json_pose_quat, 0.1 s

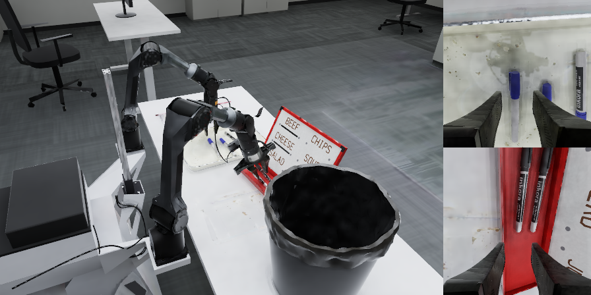R 361 -140 88, 35 -2 -94, 93 14 35, 31. L 320 230 60, -2 0 -100, 100 -2 -2, 35. Camera -132 -993 840, 32 77 -55, 92 -38 -1
{"right": {"position": [0.361, -0.140, 0.088], "rotation": [0.144, 0.647, 0.741, 0.109], "gripper": 0.031}, "left": {"position": [0.320, 0.230, 0.060], "rotation": [0.006, -0.716, -0.698, 0.006], "gripper": 0.035}}

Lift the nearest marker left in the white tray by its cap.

{"right": {"position": [0.354, -0.137, 0.091], "rotation": [0.129, 0.662, 0.729, 0.116], "gripper": 0.032}, "left": {"position": [0.320, 0.230, 0.051], "gripper": 0.036}}
